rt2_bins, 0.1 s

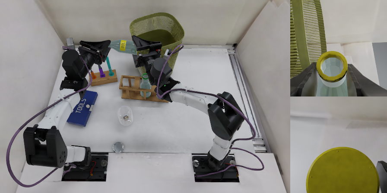R 426 64 358, 94 30 18, 15 12 -98, 89. L 427 185 358, 94 -35 4, -8 -9 99, 26. Camera -167 14 940, 50 1 -87, 0 -100 -1

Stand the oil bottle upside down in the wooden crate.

0 128 128 128 128 128 128 1 128 128 128 128 128 128 235
